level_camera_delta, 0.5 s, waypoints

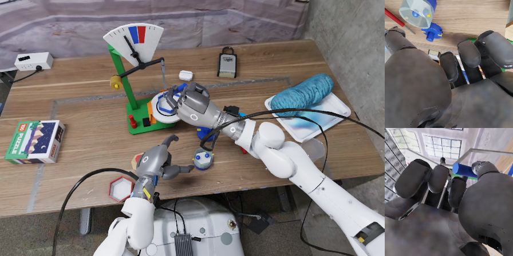R -37 528 441, -29 12 95, 80 58 17, 13, tips -40 -154 232, -40 -175 234, -14 -136 142, 7 -136 145, 23 -142 130. L -34 671 287, 58 74 35, -49 -3 87, 92, tips -48 114 231, -50 222 232, -12 139 144, 10 141 147, 28 145 133. Camera 788, 0 86 50, 100 0 0

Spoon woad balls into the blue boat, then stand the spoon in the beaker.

R500500500500500500487t500500500i500500500m500500500l500500500 L524575487498483498502i500499500
